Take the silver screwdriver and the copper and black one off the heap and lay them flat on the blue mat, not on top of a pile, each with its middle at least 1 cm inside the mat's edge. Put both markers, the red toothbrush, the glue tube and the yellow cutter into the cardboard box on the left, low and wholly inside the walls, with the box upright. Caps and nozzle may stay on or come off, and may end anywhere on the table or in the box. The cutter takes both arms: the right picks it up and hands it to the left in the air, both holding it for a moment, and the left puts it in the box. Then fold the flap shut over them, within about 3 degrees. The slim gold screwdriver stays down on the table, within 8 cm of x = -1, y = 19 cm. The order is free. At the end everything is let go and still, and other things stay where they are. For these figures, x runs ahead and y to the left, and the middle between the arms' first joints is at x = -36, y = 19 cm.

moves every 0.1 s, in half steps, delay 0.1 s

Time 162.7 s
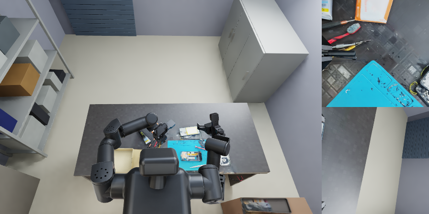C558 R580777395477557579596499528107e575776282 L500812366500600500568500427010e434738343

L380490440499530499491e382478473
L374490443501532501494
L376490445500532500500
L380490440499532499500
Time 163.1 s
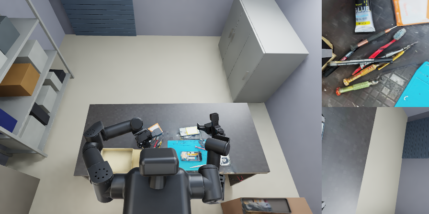C558 R580777395477557579596499528107e575776282 L474811354500600500550500413000e409735336

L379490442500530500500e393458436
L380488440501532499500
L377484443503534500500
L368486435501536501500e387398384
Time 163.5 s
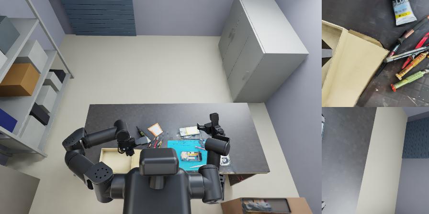C558 R580777395477557579596499528107e575776282 L451810343500600500531500405000e389729322

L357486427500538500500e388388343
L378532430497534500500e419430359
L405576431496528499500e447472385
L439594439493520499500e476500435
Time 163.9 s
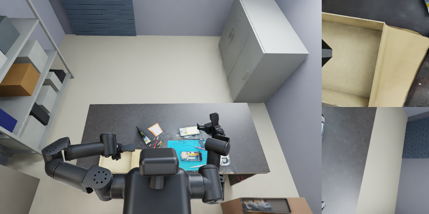C558 R580777395477557579596499528107e575776282 L431812338500600504515504401000e375717306

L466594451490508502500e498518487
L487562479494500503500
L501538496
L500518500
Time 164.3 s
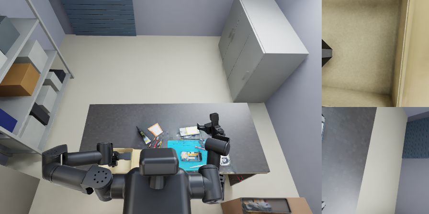C558 R580777395477557579596499528107e575776282 L425827331500600500509500400000e373719301

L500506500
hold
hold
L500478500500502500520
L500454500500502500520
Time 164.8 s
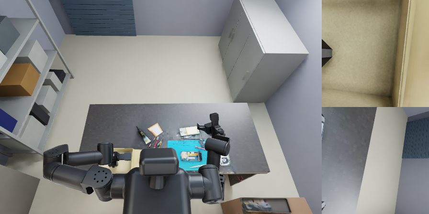C558 R580777395477557579596499528107e575776282 L425828331500600500508500400002e373719301

L510412507501496499515
L520382511501494499500
L570422540504484498500
L613474556506474500500
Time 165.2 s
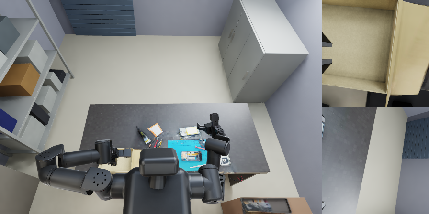C558 R580777395477557579596499528107e575776282 L428811331500600498512498401019e373716300

L647498566503468500500e609606655
L673504566499464499500e635612651
L697504567497460497500e653594647
L714502569497456494500e666564642
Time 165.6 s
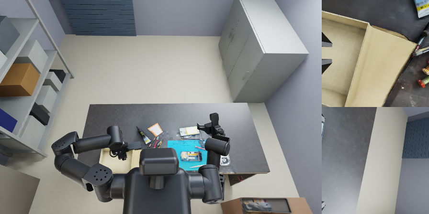C558 R580777395477557579596499528107e575776282 L444811341498600502528502404019e385724319

L714500572496454496500e668538631
L698500574497454500500e664518610
L633502558500468503500e619502572
L561504531500486503500
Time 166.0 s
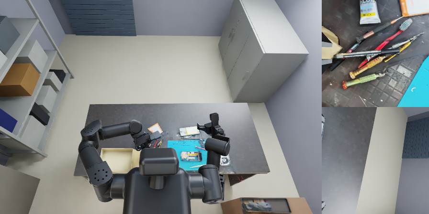C558 R580777395477557579596499528107e575776282 L479812352501600500552499415019e409731338

L516504512500494503500
L506502506
hold
hold
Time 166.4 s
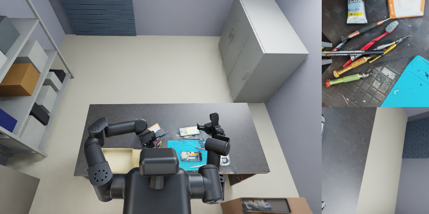C558 R580777395477557579596499528107e575776282 L484812354500600500556500417019e416731342

hold
L509520505500498500500
L519538510500496500500
L520544502
L511540500499496499500
L506534497
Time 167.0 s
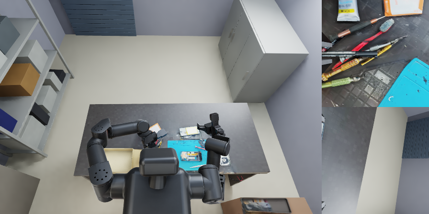C558 R580777395477557579596499528107e575776282 L486819356500600500557500418019e419734342

L503530497
L503518497500500500495
L501508496500500500495
L501502499500500500491
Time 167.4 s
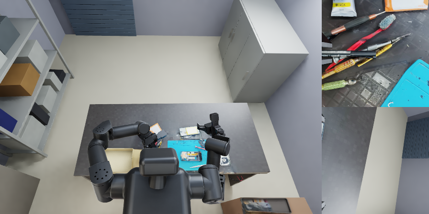C558 R580777395477557579596499528107e575776282 L487824356500600500558500419017e420737341

L501500499500500500492
L501500499500502500494
L501500499500502500495
L504486498500500500495
